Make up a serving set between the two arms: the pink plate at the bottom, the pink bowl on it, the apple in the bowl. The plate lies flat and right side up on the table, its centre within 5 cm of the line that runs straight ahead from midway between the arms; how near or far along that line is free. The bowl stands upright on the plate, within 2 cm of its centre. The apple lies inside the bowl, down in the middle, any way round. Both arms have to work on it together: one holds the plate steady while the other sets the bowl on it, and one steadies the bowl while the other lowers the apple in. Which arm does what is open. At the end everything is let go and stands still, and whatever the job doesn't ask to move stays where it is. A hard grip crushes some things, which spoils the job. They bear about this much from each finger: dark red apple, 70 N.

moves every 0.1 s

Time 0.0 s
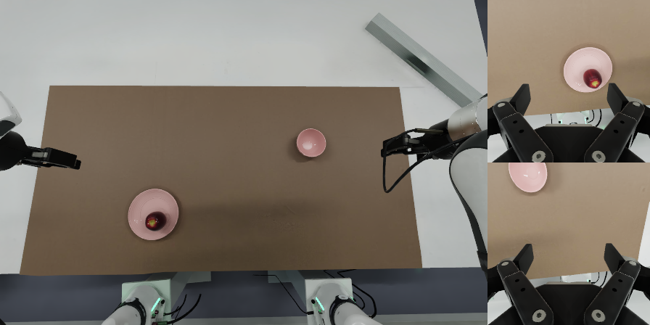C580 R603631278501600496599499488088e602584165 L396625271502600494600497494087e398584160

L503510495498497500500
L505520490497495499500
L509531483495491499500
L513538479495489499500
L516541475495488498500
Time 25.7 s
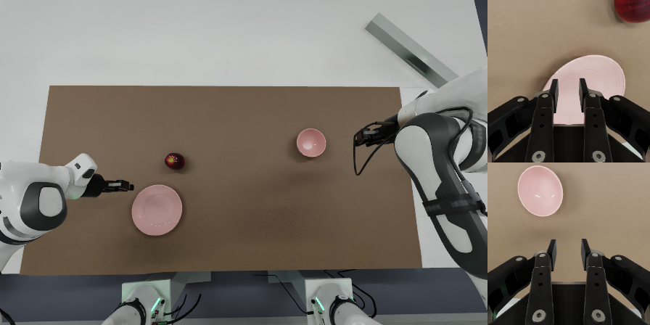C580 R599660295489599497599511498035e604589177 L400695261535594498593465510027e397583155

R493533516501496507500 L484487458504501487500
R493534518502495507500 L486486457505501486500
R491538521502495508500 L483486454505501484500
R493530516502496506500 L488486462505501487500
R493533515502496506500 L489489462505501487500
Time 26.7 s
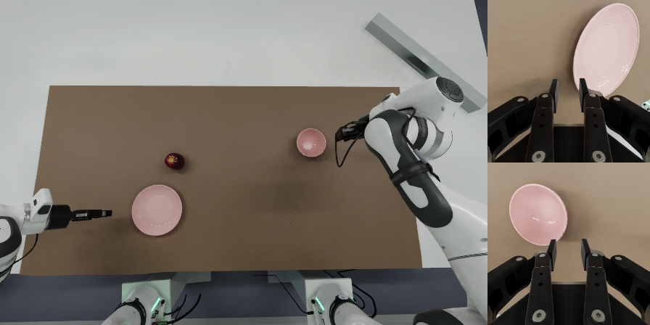C580 R595688306479598497598521506035e606597191 L382699237558582501581442510027e393582147

R490526506501499503500 L515510487506501488500
R491524504501499503500 L513512490505501489500
R491521503501499503500 L509512494505500490500
R493514501501499503500 L507508497505500492500
R493511500502499503500 L507506499505500493500
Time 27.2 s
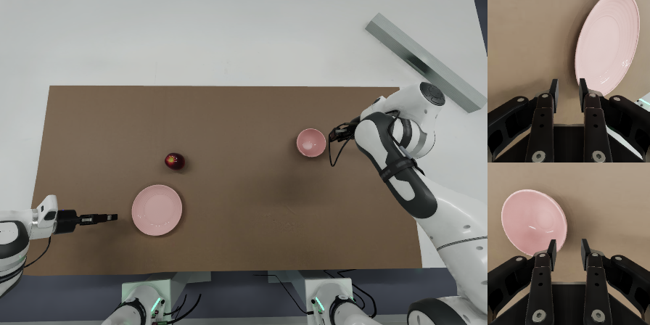C580 R593696308479598497597521506035e606599194 L384705234564577502576436509027e391583150

R493510500502499502500 L507503501505500493500
R493510499 L508503501505500493500
R493511498 L508503501505500493500
R493511499 L508503502505500493500
R493511499 L507502502506499494500
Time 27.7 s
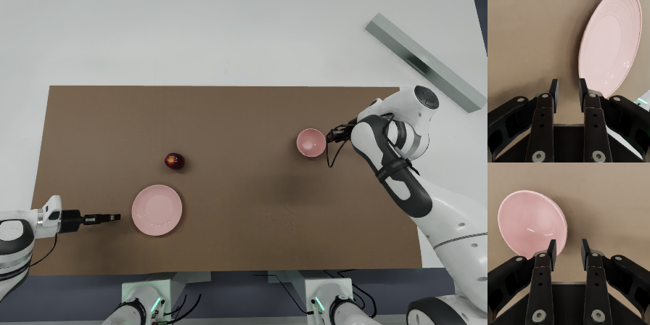C580 R592699308479598498597522506035e606600194 L385709234567574502574433508027e390583153

R494509499 L506499502506499494500
R494506499 L505497502505499495500
R495503499 L505495502505500496500
R495502499 L505494502505500496500
R495502499 L505493502505500496500
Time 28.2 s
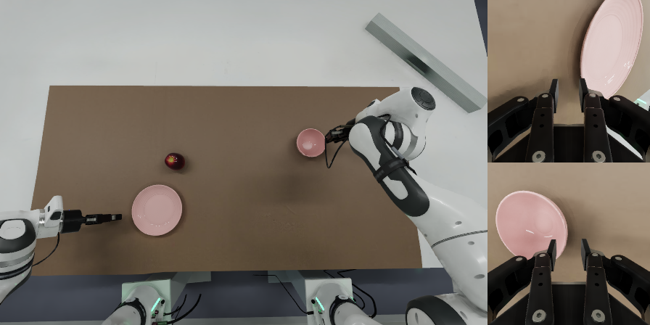C580 R592700308478598498597522506035e606600195 L385710234568573503573432508027e390584155

R496502499 L505493502505500496500
R497501499 L505494501504500497500
L505495499503500498500
R500498499 L504496498
R500498499 L504496498
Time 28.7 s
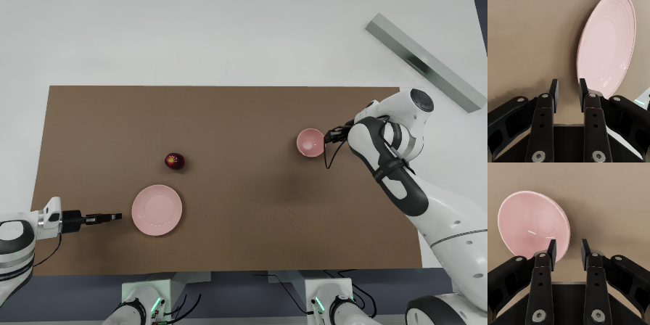C580 R591701308477597498597523507035e606600195 L386709235570571506571430505027e389584155

R500498499 L503496499
R500498499 L502496499
R501498499 L502496499
R501498499 L501496499
R501499499 L501497499
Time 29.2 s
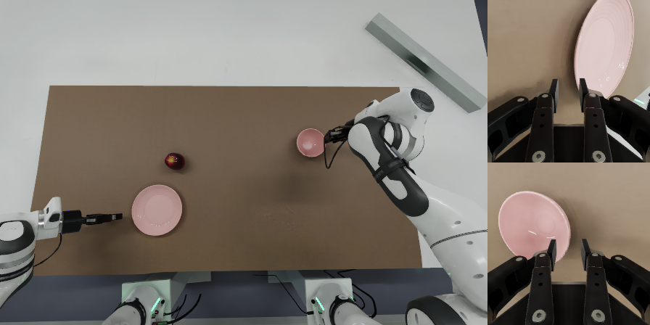C580 R591701308477597499597523507035e606600195 L387709235570571506571429505027e390583154

R500499498 L500498499
R500500498
hold
hold
hold
